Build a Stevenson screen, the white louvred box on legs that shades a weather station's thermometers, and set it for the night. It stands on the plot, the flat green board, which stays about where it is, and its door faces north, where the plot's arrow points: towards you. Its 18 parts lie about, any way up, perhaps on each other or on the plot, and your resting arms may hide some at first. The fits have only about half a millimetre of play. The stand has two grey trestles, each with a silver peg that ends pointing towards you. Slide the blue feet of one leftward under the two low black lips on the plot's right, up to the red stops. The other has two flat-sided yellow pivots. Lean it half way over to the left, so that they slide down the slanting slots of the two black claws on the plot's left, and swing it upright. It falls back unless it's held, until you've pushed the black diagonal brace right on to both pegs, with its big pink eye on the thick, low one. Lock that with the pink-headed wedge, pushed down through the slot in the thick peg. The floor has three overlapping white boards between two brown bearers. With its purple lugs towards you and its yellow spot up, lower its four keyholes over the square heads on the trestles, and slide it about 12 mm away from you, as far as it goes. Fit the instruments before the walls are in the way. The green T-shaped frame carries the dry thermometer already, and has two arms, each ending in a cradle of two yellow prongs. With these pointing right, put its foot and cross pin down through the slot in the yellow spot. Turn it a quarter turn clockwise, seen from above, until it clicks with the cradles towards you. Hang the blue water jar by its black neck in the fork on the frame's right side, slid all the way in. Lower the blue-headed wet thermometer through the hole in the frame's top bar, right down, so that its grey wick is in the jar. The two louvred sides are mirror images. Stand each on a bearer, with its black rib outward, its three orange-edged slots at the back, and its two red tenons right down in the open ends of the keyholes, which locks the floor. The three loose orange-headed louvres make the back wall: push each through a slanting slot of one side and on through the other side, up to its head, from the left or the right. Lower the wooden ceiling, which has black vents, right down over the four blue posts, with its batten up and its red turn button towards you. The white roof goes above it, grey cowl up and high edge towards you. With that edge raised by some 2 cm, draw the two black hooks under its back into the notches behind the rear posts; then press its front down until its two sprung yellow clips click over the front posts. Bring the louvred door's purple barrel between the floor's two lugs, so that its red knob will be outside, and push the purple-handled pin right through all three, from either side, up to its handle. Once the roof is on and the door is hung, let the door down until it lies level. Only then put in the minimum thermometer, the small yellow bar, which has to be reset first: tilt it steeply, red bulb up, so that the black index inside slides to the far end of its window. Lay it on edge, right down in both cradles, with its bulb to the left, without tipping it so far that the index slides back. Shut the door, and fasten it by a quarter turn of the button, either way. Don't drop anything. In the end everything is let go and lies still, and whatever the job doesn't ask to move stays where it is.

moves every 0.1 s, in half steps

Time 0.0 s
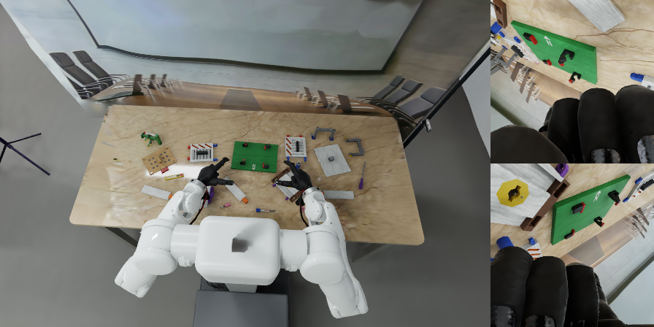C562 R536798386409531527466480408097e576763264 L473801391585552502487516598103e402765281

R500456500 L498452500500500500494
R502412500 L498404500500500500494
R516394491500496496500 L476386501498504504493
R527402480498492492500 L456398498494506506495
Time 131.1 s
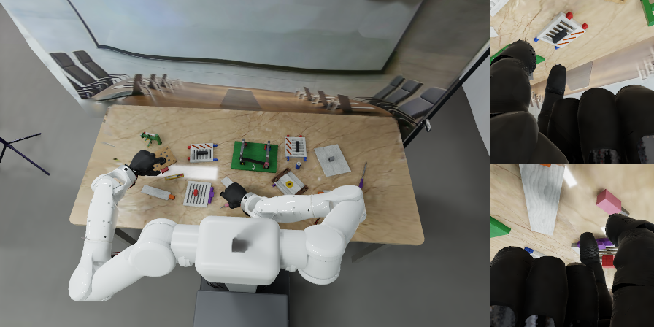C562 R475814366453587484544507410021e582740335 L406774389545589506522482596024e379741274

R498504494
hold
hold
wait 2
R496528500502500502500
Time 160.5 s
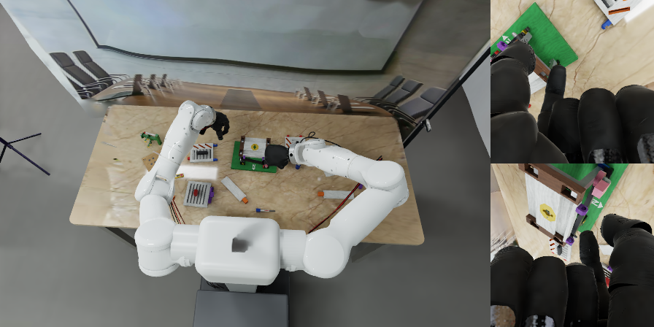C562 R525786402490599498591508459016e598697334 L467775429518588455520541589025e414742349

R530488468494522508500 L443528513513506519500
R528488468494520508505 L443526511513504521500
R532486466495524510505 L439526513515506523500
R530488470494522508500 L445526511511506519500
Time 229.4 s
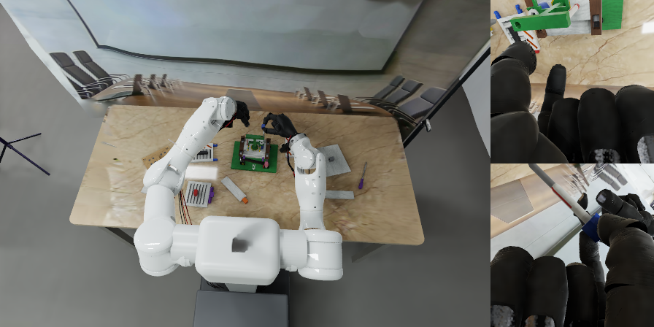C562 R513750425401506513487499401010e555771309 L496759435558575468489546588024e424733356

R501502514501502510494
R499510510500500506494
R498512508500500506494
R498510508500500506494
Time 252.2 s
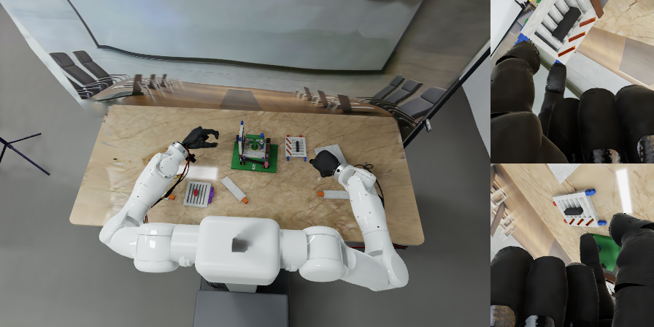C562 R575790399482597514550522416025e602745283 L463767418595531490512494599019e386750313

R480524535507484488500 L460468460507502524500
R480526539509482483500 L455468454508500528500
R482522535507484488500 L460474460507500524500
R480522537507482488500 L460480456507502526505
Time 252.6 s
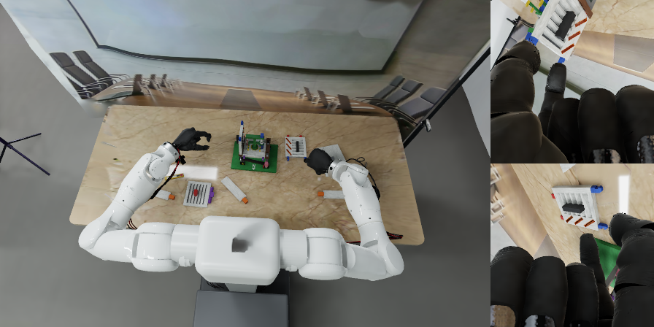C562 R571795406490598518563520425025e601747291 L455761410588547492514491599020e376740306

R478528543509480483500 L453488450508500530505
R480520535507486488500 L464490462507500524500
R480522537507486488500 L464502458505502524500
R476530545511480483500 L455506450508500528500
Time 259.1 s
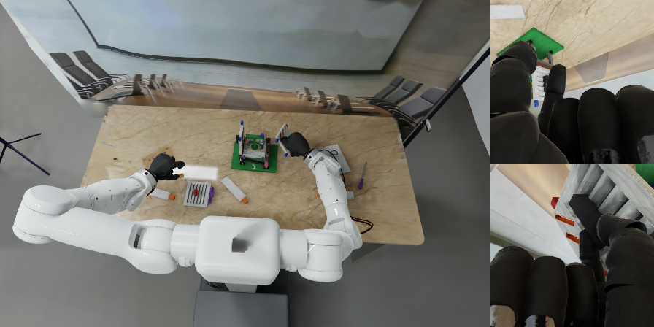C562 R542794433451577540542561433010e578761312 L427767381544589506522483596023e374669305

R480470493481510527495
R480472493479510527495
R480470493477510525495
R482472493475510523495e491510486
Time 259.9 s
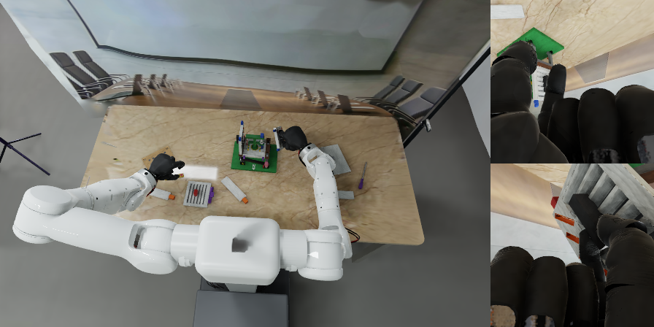C562 R534784430429567522511541410010e572766308 L427767381544589506522483596023e374669305

R484472495475510521495
R486472495475508519495
R486472495473508520495
R486472497473510520495
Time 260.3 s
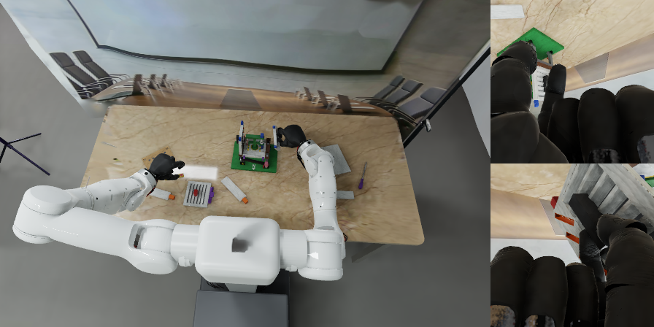C562 R531781428421560513499521402010e567768308 L427767381544589506522483596023e374669305

R484468499473510520495
R484470499473508520495
R486468499473508518495
R488470499473508518495
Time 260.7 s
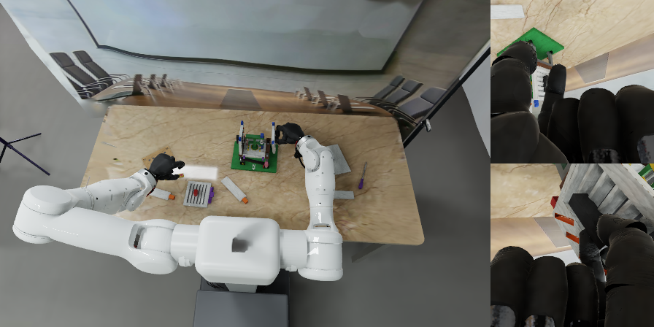C562 R528776427414551506492498400010e563768311 L427767381544589506522483596023e374669305

R486472501477508517495
R486478501477508515495
R488492501486504509495
R490500505
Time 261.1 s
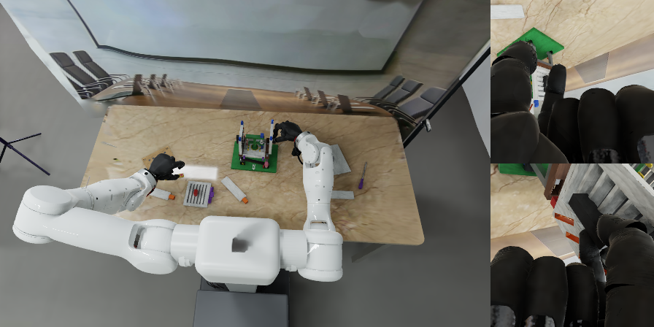C562 R525774427410544504488484402010e560768314 L427767381544589506522483596023e374669305

R492510502498502502495
R492512500
R492512500498500502495
R492514500
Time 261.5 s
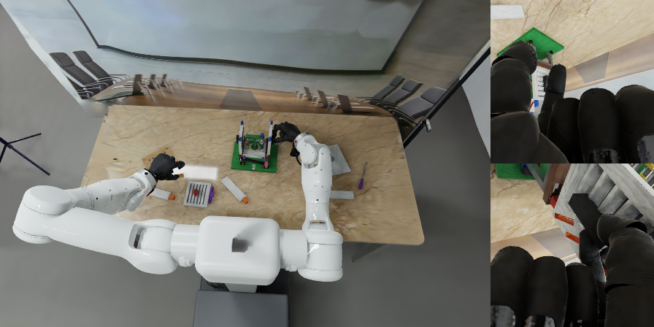C562 R524776427410542504488483402010e559768314 L427767381544589506522483596023e374669305

R492510500498500500495
R494504500
hold
hold
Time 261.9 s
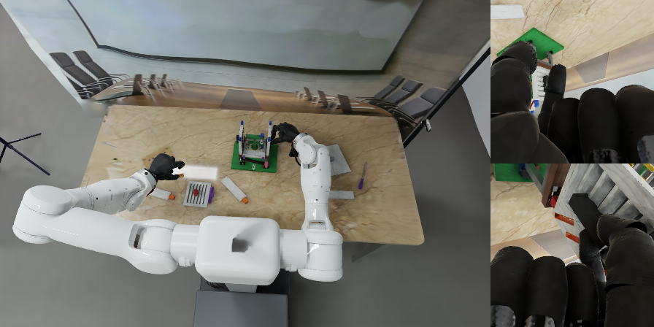C562 R523777427409542503488482402010e559768314 L427767381544589506522483596023e374669305

hold
R498500500502500502495
R498500502
R500504500
R502508500
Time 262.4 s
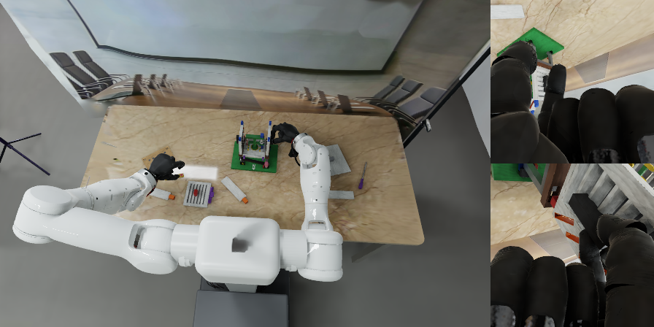C562 R523777427409542504488482402010e559768314 L427767381544589506522483596023e374669305

R502510500
R502510500
R500512500
R500514500
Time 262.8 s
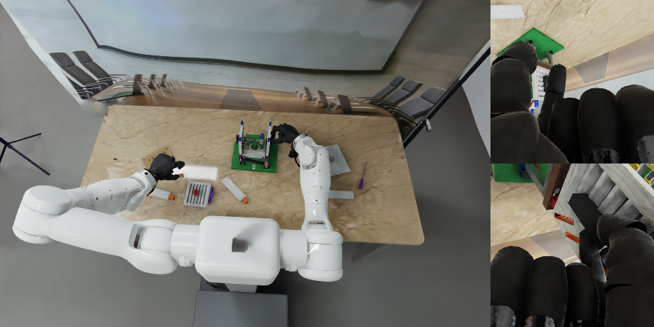C562 R523779427409542504488483402010e559768314 L427767381544589506522483596023e374669305

R500514498
R500510500
R500510500
R500508498
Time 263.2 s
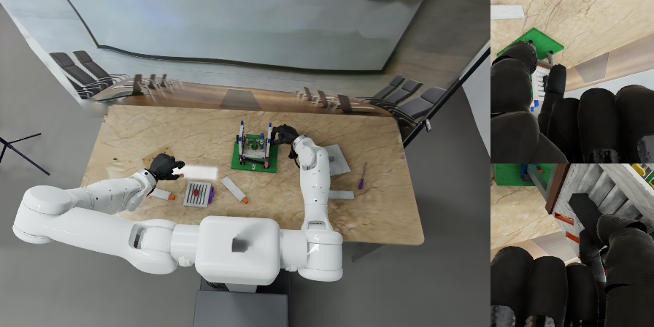C562 R523781427409541504488483402010e559769313 L427767381544589506522483596023e374669305

R500504498
hold
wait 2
R504504498502502500514
R506506498502502500506
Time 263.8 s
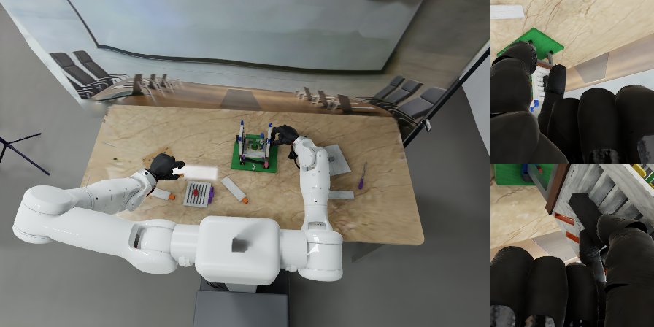C562 R523781427409541505488483402010e559769313 L427767381544589506522483596023e374669305

R508508496500500500513
R512504497500500500510
R510502499500500500505
R506500502
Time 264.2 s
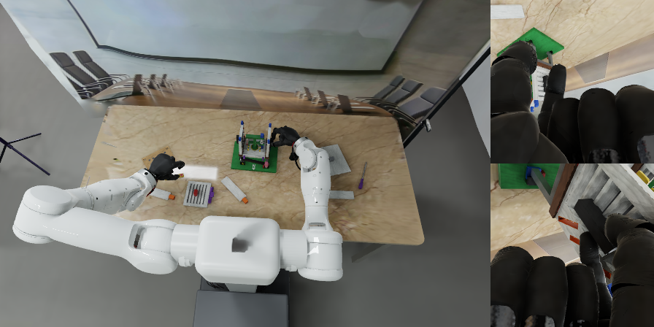C562 R524783427409542504488483402020e559769312 L427767381544589506522483596023e374669305

R504500502
R504498502
R504496502
R504496502
R504496502
R504496502
R504496502
hold
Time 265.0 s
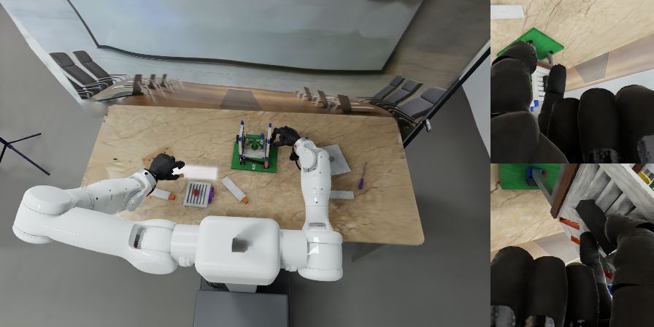C562 R525783427409541504488483402020e560769312 L427767381544589506522483596023e374670305

hold
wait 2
R526486499 L499522482512500503500
R552476497 L496546462526502507500
R550478499 L500548460516500501500
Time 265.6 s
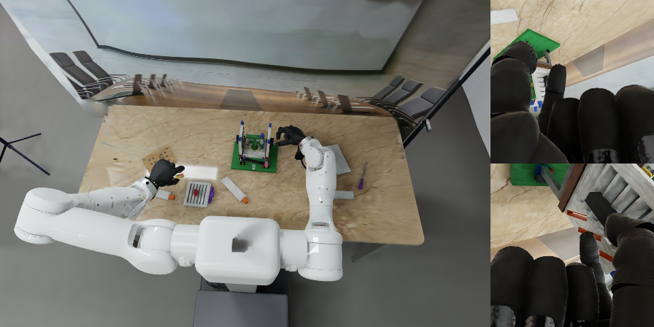C562 R531780426409541504488483402020e562768311 L427772377541590516524472593023e372674305

R545486484504506492500 L497546476506496508500
R550492465507508486500 L493546488507496516500
R556498457507508484500 L495548488505498516500
R554500453507508484500 L496546494505498516500
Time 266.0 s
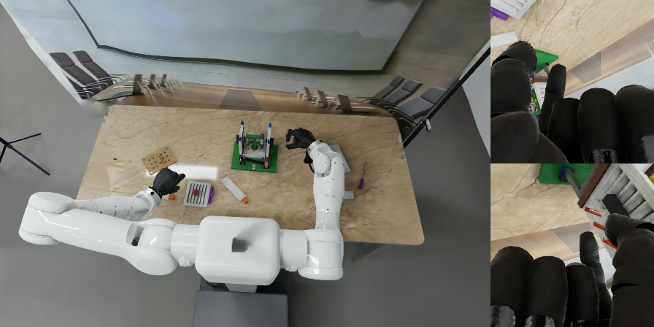C562 R540777421413548510483489402020e566769305 L425780375532592521526470592023e369681306

R553500451509506481500 L492546498503496518500
R553502449509506479500 L492546500501494518500
R532502468505504486500 L496528500501496510500
R532502468505500486500 L496528502501496512500
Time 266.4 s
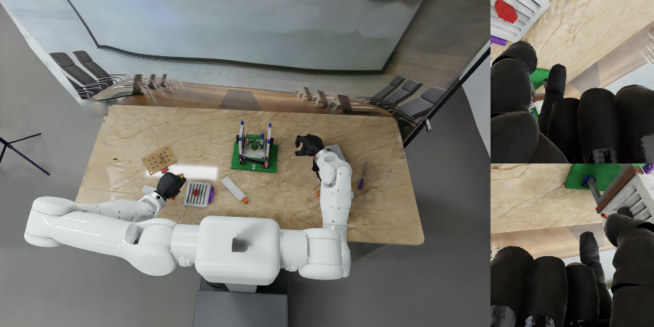C562 R550777412420558516478498402020e571769293 L424789374518596523528472592023e367689306

R544500458507498482500 L490538507501496520500
R555502451509500477500 L492544504501496520500
R553502449509498477505 L490542507499496522500
R553502447507494476505 L490540509497494524500
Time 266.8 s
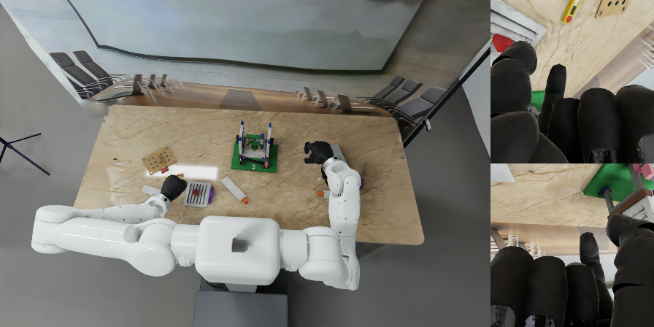C562 R559776404428567519480506402022e576768284 L422796375503597523530477592023e366697304

R550502455505494478500 L493532510499494520500
R550500455505492480500 L493530510499494520500
R551500451505490478500 L491532515497496524500
R546502459503492480500 L495524514497496518500
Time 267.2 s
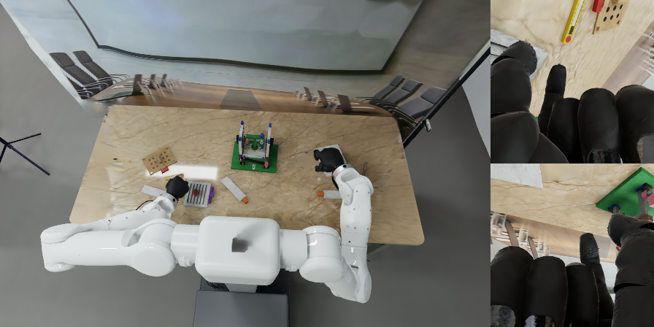C562 R570775394440578518489514402024e582763274 L420804377482596521533485593023e365714294

R546502459503488480500 L495518518497494516500
R552500453505484478500 L493520518495496520500
R548500459503488482500 L497516516497496516500
R546502459501486484500 L497516512497496516500
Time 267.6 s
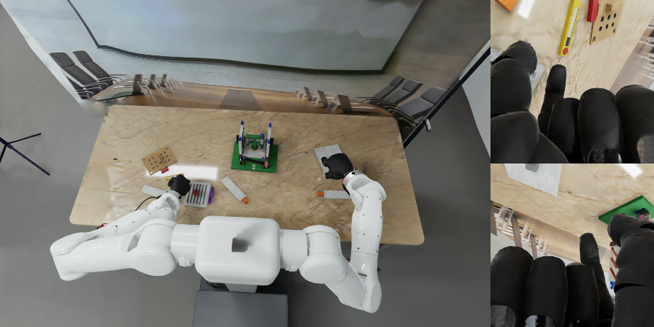C562 R579774385450585514503518402024e586758268 L418807380468593518532493594023e368725291

R548502455501482482500 L496522506495498516500
R544504464499488484500 L498518504497498510500
R523504483500496492500e529466480 L496522492498498508500
R508504494e529466484 L493526480498498506500
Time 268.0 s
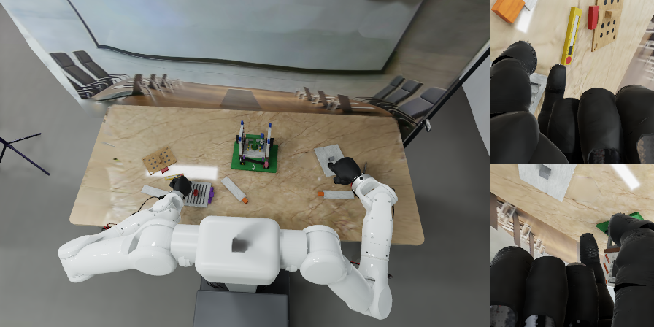C562 R585774380456589512511519402024e590753264 L417811380460590516532497595023e370731290

R502508494 L493528474
R500506496 L493524478498500504500
R500504498 L493520482
R500504498e518478495 L495518486
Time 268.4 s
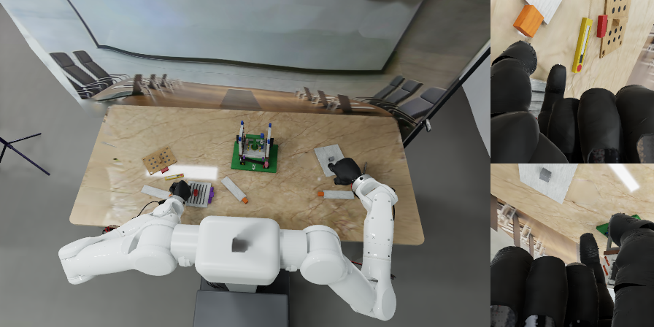C562 R585774380456589512511519402024e592751263 L416815376458589516532499595023e370731289

R500504498e522474493 L495516488498498502500
R498508496 L495514488
R498508496 L497514488
R498504498 L495514488498500502500
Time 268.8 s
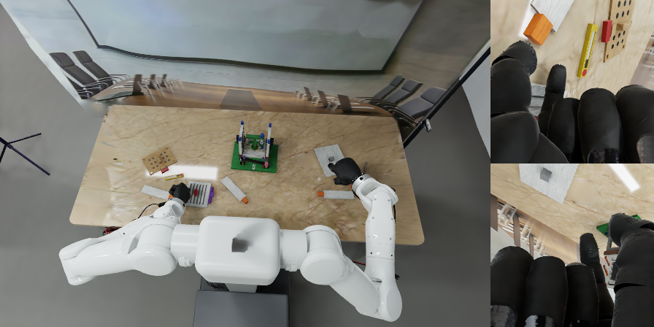C562 R585774380457589512511518402024e594748262 L415817374456589515531499595024e370732288

R498504498e508488498 L498510492
R498504498e508488498 L500506494
R498506496 L500504496
R498504498 L500504498
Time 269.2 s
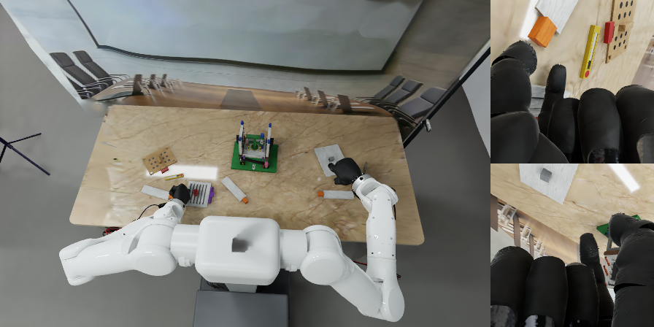C562 R585774380457589512511518402024e595747262 L415818374456589515531500595024e371732288

R498504498
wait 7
L480518509
L463534518
L469524514
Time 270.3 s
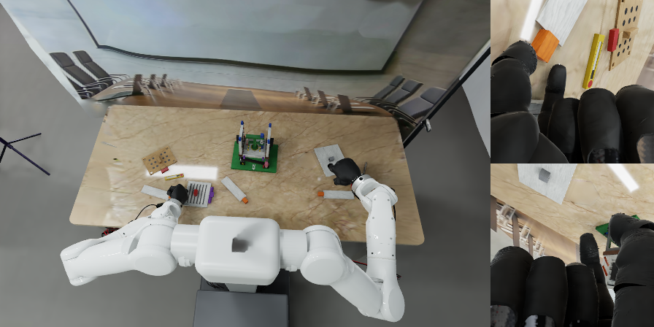C562 R585774380456589511511518402024e595747261 L410822375456589514531500595024e371733288

L480514509500498502500
L484514509
L488514507
L498510502
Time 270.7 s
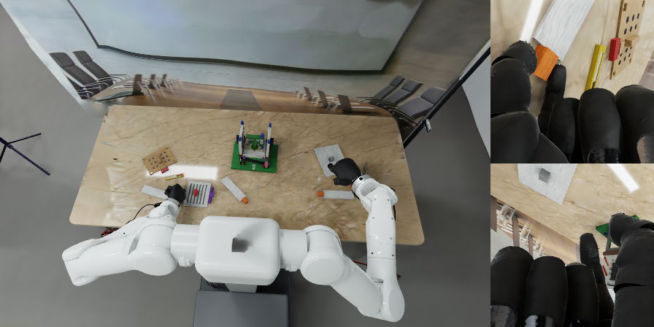C562 R585774380456589511511518402024e595747261 L407825377455588514531501595024e372734288

L506506500500502500492
L508506500500502500492
L506506500500500500481
L504504500500500500484
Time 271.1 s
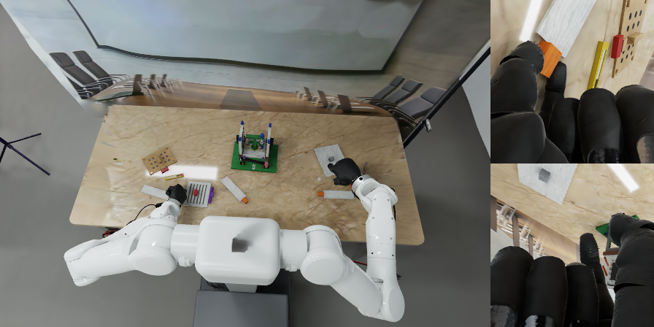C562 R585774380456589511511518402024e595747261 L409825377455588514531500595015e372736288

L502502498500500500490
L500502498498500500490
L500502498498500500490
L500484498
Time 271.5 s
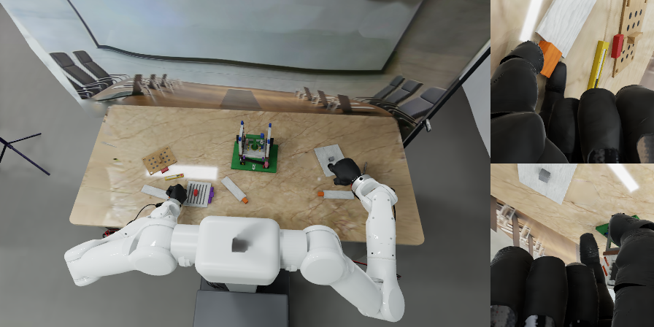C562 R585774380456589511511518402024e595747261 L409825377455588514531501595015e372735288

L500466498
L500454502
L500452502
L500470502
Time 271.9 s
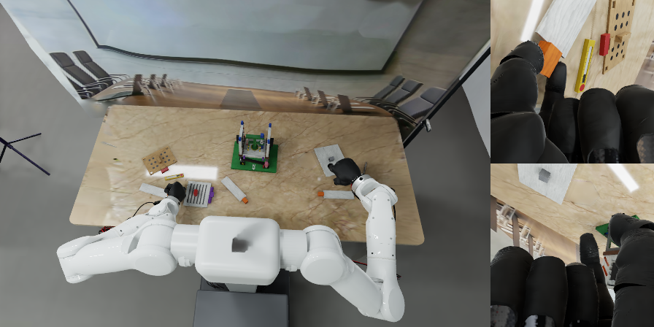C562 R585774380456589511511518402024e595747261 L409818376455588513531501595015e369729290

L500488502
hold
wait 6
Le493482524
Le489466549
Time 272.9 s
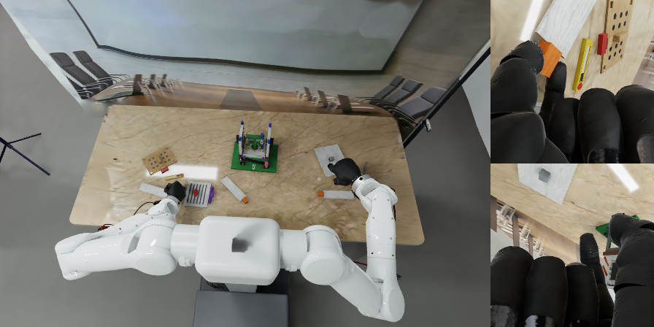C562 R585775380456589511511518402024e595747261 L409817376456589513530501595015e368726293

L500498504e489460561
L498496506e493462558
L496494506e497466552
L496494508e501468550
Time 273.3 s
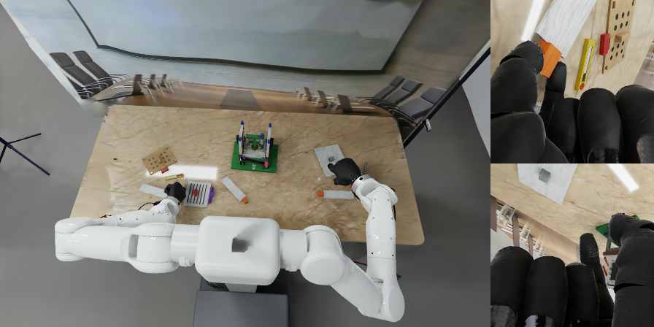C562 R585775380456589511511518402024e595747261 L409818375455589513530502595015e367720304

L499494510e503470550
L499494510
L503494510
L502498506
